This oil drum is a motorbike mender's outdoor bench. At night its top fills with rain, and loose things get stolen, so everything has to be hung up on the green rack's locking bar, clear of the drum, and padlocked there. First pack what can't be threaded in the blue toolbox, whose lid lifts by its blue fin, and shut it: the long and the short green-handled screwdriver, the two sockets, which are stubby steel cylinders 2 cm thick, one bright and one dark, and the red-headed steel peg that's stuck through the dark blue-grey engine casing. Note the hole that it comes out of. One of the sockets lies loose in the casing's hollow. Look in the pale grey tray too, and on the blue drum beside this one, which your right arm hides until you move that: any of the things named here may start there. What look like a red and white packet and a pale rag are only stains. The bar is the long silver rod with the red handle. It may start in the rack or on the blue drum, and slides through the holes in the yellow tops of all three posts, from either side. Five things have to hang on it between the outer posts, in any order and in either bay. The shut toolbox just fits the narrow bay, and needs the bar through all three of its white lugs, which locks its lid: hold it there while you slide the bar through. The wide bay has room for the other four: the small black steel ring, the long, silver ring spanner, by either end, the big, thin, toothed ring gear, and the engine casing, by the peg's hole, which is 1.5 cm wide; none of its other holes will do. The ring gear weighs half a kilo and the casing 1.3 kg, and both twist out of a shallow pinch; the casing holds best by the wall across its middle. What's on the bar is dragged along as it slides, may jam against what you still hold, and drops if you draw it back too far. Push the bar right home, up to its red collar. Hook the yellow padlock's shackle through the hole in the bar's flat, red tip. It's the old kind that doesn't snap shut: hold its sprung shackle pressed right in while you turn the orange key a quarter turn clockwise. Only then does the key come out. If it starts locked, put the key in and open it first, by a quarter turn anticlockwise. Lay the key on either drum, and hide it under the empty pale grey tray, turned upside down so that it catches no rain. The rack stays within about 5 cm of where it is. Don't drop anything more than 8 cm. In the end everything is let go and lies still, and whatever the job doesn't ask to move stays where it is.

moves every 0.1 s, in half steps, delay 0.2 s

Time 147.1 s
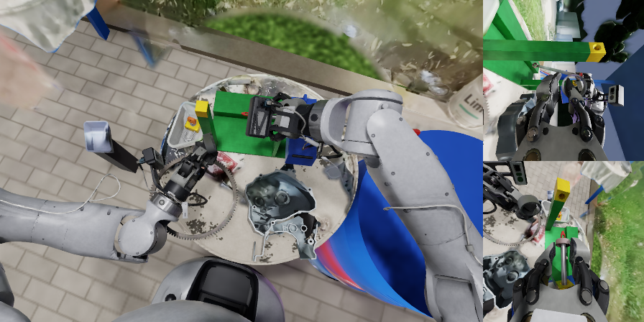C574 R506642318426558535514463592028e590618228 L481656308553498585495400500007e378622261

hold
hold
hold
hold
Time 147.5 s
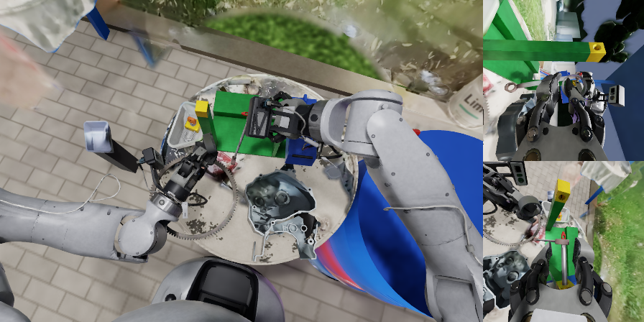C574 R506641318426558535514463592041e590618228 L481656308553498585495400500007e378622261

R507478489
R513452477
R519436473
R519436475
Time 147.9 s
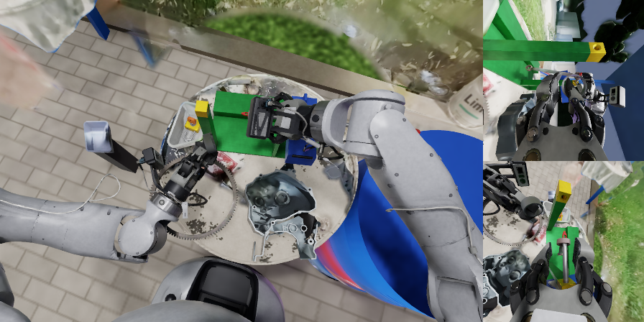C574 R507638315426558534514464592041e592616226 L481656308553498585495400500007e378622261

R541464478504510505500 L507494502496496499494
R563488482506518511500 L516488503490494501494
R575508480502520512500e550508427 L523480501488496502494
R574508480500522513500e543506425 L523478501488496502494
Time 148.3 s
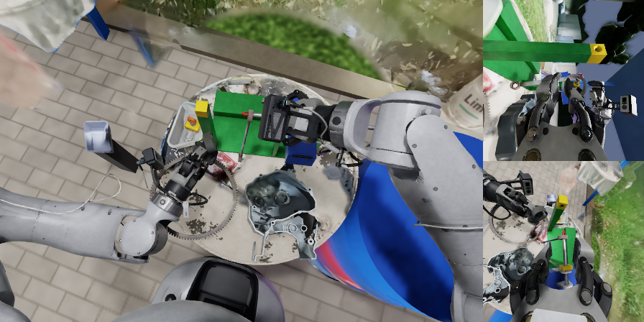C574 R514629311426554540522462590041e598613219 L482655308550502586497400504007e379622262

R575508480502522512500 L524480503487494500494e515510508
R573508478502520512500 L524480503487494500494e517514507
R574510480500522513500 L522482503487494500494
R574508480501522515500 L523482507487494500494
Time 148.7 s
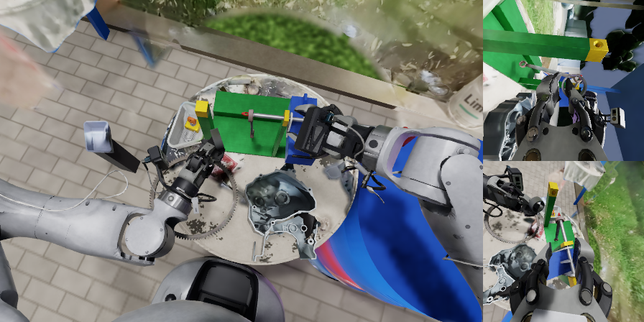C574 R528630307428546552538464585041e606615204 L486652309547511588498401513007e382623265

R573508478502522512500 L524480509488496502494
R574512480502524512500 L520482517492496501494
R574512480501524515500 L516484524496496499494e514508506
R566514483500520513500 L512490523496498499494e509512501
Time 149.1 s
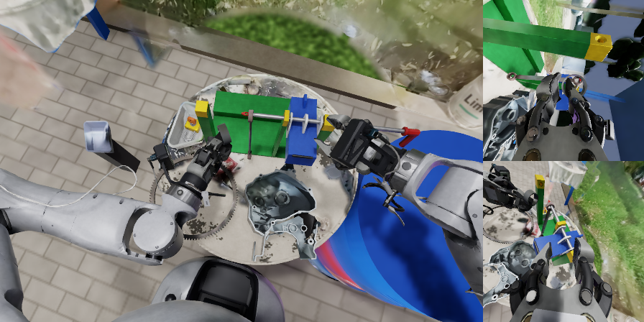C574 R542630304433537564555467577041e610615190 L490650311543520588499402522007e386624267

R566516483500522513500 L509494522
R568518484501526515500 L506498525
R556518486499520511500 L505498522
R556522486499520511500 L503498522
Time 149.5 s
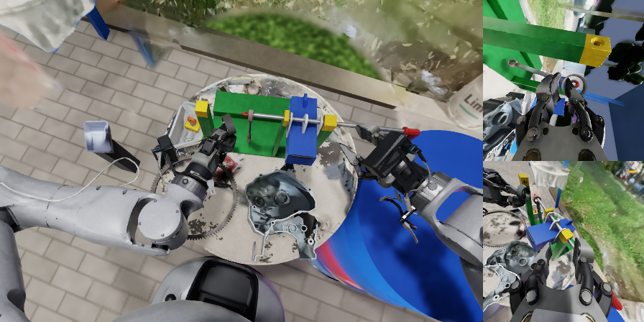C574 R556632301441529575570473566041e612613178 L492649316543521588499403524007e387624268

R563522486501526516500 L504498526
R548524486497520511500 L503498522
R548526486497520511500 L501496510
R560524489501526516500 Le501512497
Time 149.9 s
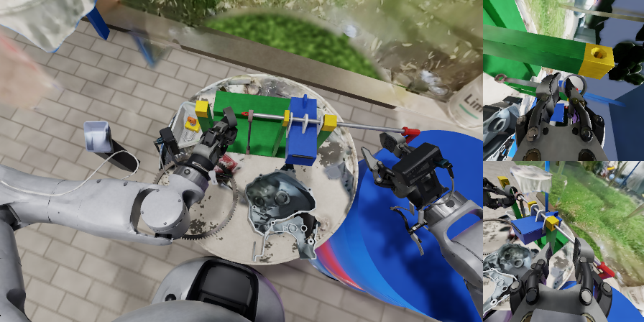C574 R567635299451524584581479554041e612611169 L492649320542521588499403524007e387624268

R545526490497518511500 Le501512496
R543526490497518511500
R558522492501526516500
R543524490499518511500
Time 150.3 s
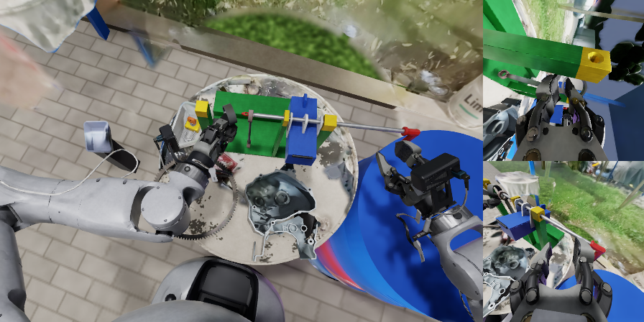C574 R577638298462518591591487541041e611608164 L492648321542521588499403524007e387625268

R536522488499516509500
R541518491499520511500
R539522491497518511500
R525516494499510509500
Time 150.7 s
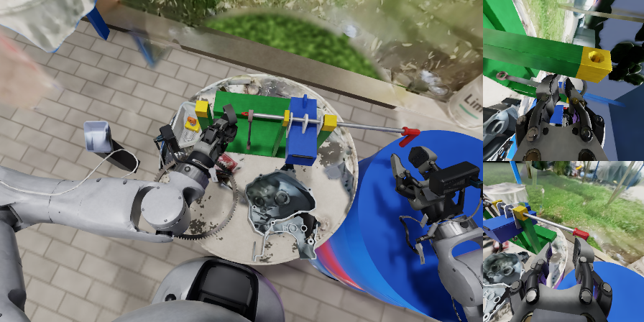C574 R587641297475515596596495526041e611607162 L493648320542521588499403524007e387625268

R520514502499508504500
R518514509499508504500
R510512511499506504500
R508510512499506504500
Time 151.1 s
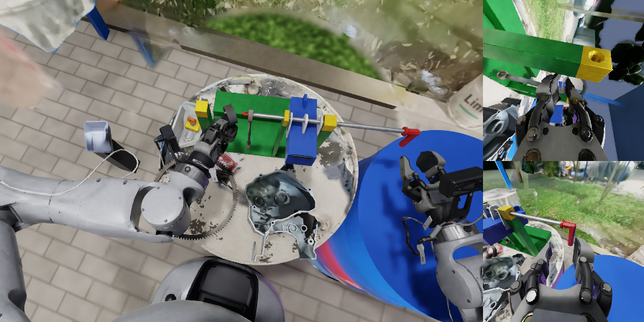C574 R592644297481514597598499519041e611607161 L493648320542521588499403524007e387625268

R508508510499506504500
R507510508
R507510508499504504500 Le501510496
R507508508 Le501512496
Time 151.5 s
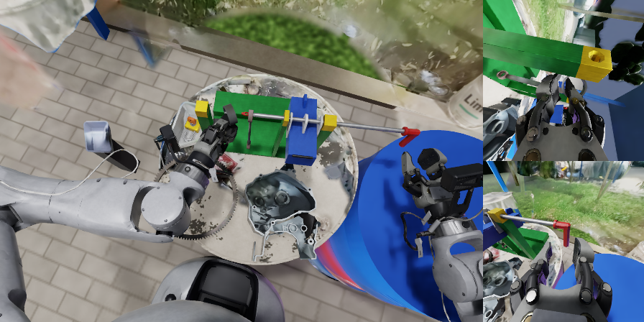C574 R594645299485514598599501515041e611609163 L493648320542521588499403524007e387625268

R501506504
R500504500
R498504501
R498504501
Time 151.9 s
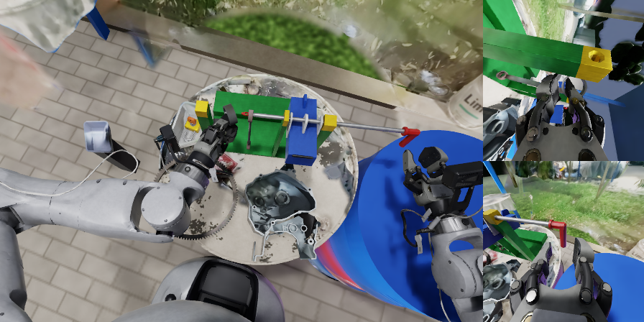C574 R595645300486514598599503514041e611609164 L493648320542521588499403524007e387626267

R497502499
R496502499
R496502499
R497504499
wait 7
L517498501
L532496500
L539496498
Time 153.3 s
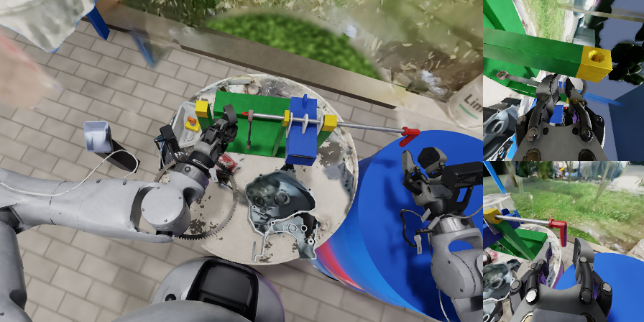C574 R595646300486514598599503514041e611609164 L494648320542521588499403524007e389627268

L541498497
L545498496
L543498497e544528505
L532498496e531526498
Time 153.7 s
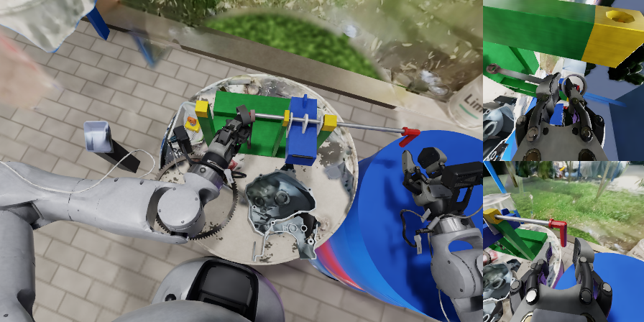C574 R595646300486514598599503514041e611609164 L502648320542521588499403524007e396630270

L524502496
L523502499
L521500500
L515500499
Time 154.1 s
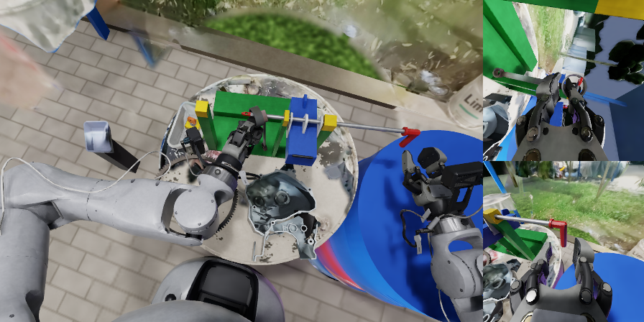C574 R595646300486514598599503514041e611609164 L509648319543521588499403524007e402634271

L513498500e513518494
L511500501e512520492
L508506499
L508512499
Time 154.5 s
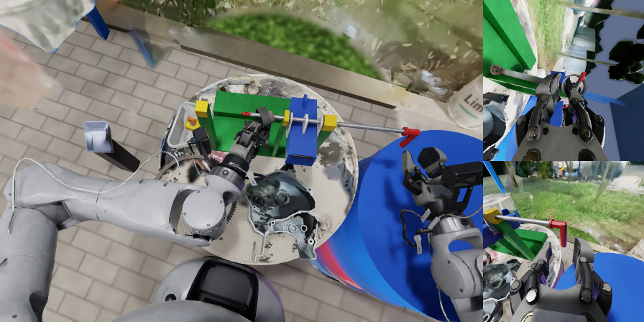C574 R595646300486514598599503514041e611609164 L512647319543521588499403524007e406636271

L506510500
L504506499
hold
Le498508494
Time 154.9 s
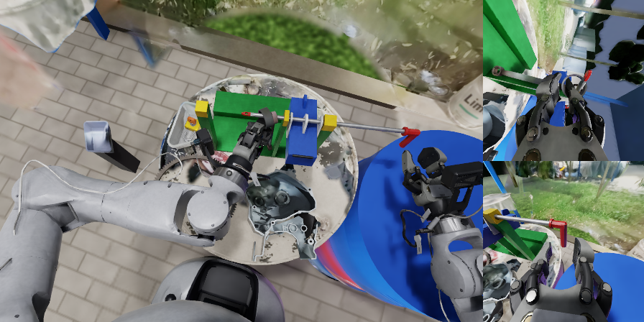C574 R595646300486514598599503514041e611609164 L513649319542521588499403524007e407637270

Le498508494
hold
hold
hold
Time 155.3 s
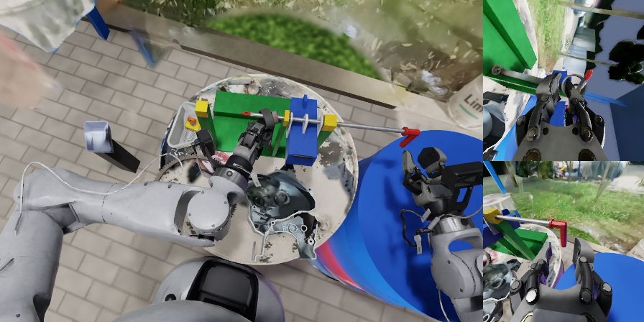C574 R595646300486514598599503514041e611609164 L513649318542521588499403524007e407638270

L498500501500500500514
L500500500500500500511
L500500500500500500508
hold
hold
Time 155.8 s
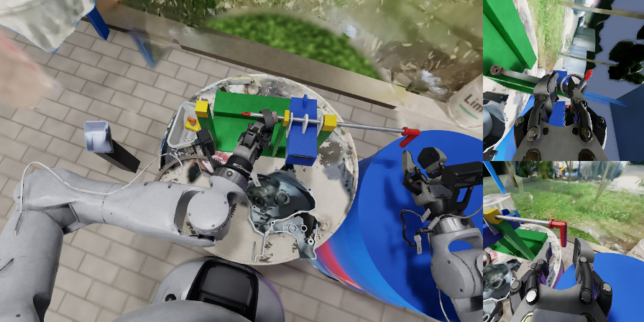C574 R595646300486514598599503514041e611609164 L513649318543521588498403524016e407638270

hold
L484498478
L469494455
L461496443
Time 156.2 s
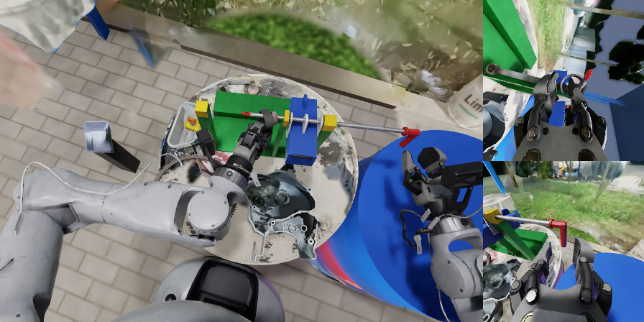C574 R595646300486514598599503514041e611609164 L512648317542521588498403524016e406639269

L461496443e466526467
L454514460500512500500e429512456
L442534477499520498500
L427542490501520502500
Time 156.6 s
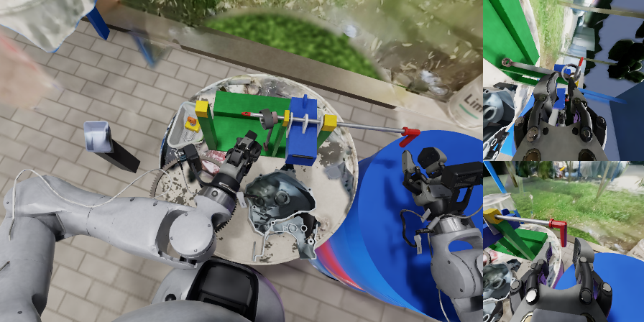C574 R595646300486514598599503514041e611609164 L505648306547520586498403523017e397639264

L455526491501512502500
L455526491501512502500
L449530485502522499500
L429542489501522504500
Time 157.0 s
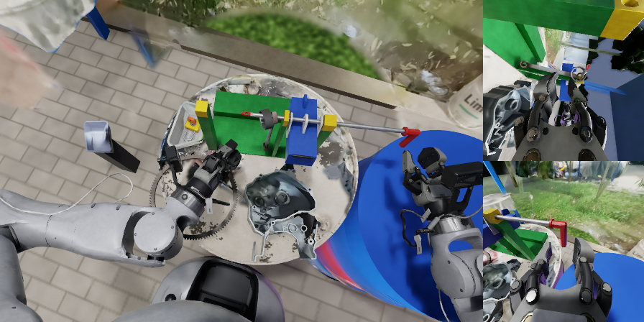C574 R595646300486514598599503514041e611609164 L495653304558518579500402522017e379632256

L454526494501512504500
L455524491501510502500
L446528484500518500500
L427542488501520504500
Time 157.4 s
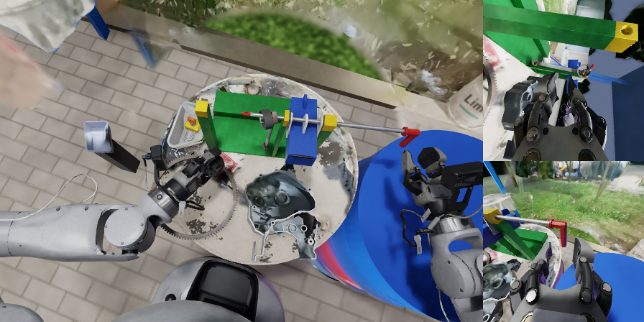C574 R595646300486514598599503514041e611609164 L486658301568517571503402520017e367621249

L454526496501512502500
L452526495499510504500
L446524484500518500500
L426536486501518502500
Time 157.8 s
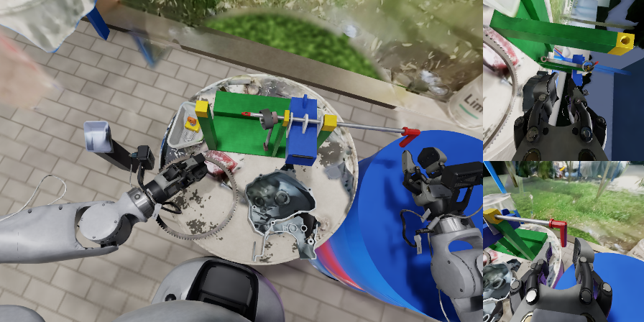C574 R595646300486514598599503514041e611609164 L476663298577516562506402519017e361612242

L453524492501508502500
L454524494499508504500
L446524484500518500500
L426534486501518502500
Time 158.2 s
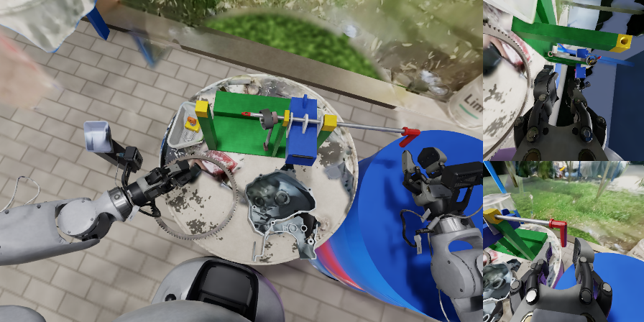C574 R595646300486514598599503514041e611609164 L466667295584516553508402518017e358606238

L451524493499508504500
L453522492499510503500
L446524482500518500500
L428536486501518504500
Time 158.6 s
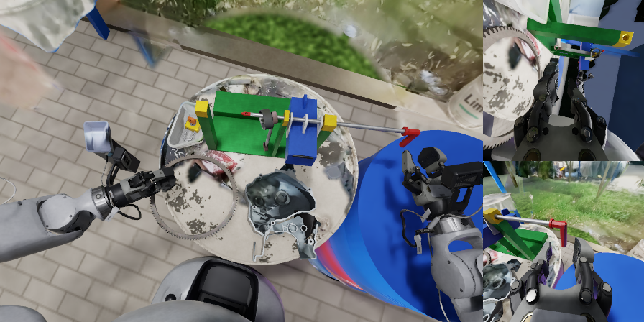C574 R595646300486514598599503514041e611609164 L456671292589516542510402516017e357602236

L456522493501510502500
L458526493500510500500
L451532480501518497500
L439544480502520499500
